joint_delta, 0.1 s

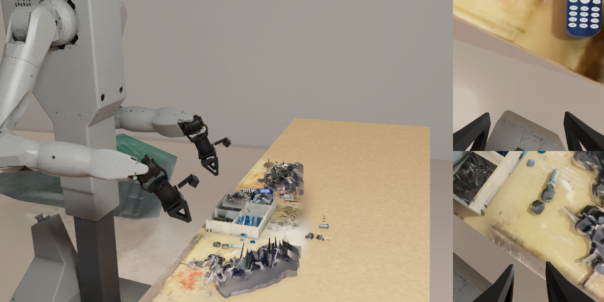R joints -2 -35 16 94 -8 -46 32, 560 -264 109, 45 35 -82, 61 -80 0, 29. L joints -12 -2 -5 -105 50 54 -59, 462 195 82, 37 16 -92, 43 -90 2, 67. Torso joints -88. Base. Camera 1233 -1597 874, -35 87 -34, 93 37 0

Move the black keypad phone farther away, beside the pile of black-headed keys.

R500500500500500500500501 L500500500500500500500501 B509500500
